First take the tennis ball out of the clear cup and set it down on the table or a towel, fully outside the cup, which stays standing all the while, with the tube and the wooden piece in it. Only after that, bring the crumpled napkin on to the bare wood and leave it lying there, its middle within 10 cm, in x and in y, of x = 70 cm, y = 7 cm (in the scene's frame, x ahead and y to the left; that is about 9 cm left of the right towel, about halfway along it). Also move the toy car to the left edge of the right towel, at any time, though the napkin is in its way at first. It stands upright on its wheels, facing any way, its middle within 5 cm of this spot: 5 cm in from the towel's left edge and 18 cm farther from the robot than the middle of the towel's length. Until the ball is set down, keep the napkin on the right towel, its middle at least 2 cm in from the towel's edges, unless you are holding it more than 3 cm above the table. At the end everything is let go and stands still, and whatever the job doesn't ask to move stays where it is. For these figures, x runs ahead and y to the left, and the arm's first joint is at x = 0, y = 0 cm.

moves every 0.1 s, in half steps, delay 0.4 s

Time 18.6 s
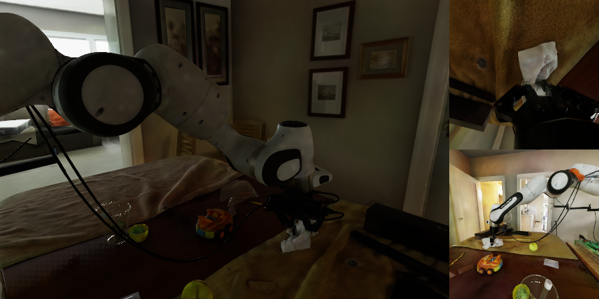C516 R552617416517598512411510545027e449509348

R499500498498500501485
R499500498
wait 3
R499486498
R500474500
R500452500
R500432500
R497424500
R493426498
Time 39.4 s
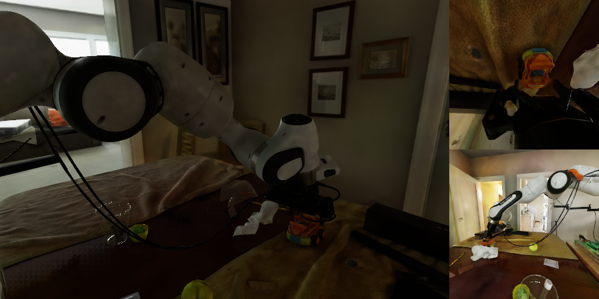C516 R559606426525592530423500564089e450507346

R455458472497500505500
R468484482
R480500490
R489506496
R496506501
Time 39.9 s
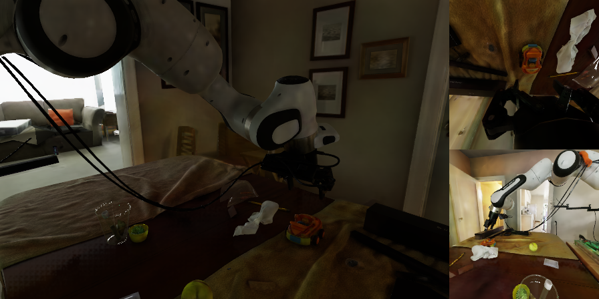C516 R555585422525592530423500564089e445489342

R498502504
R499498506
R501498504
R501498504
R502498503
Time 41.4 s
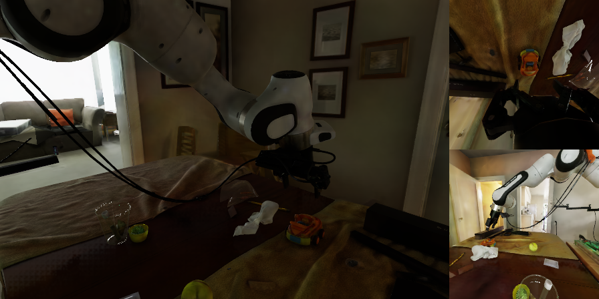C516 R551583420524593529423500564089e442484341

hold
hold
hold
hold
hold
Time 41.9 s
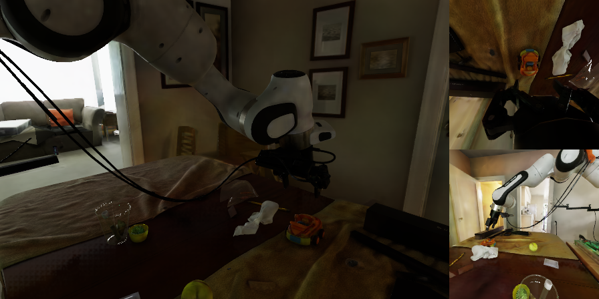C516 R551583420524593529423500564089e442484341

done
